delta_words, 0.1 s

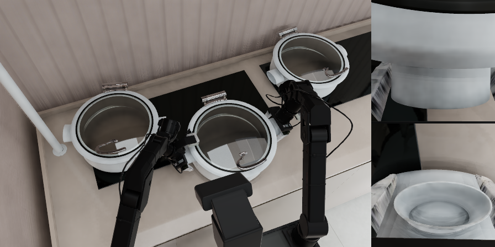R 347 1067 647, -32 94 -10, 34 2 -94, 95. L 4 1068 521, 49 85 19, 35 1 -94, 93. Camera 1120, 0 84 54, 100 0 0

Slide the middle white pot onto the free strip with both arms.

R left 1 up 1 tipnear 1 ccw 1 tipright 1 close 42 L down 1 away 1 tipaway 0 close 41
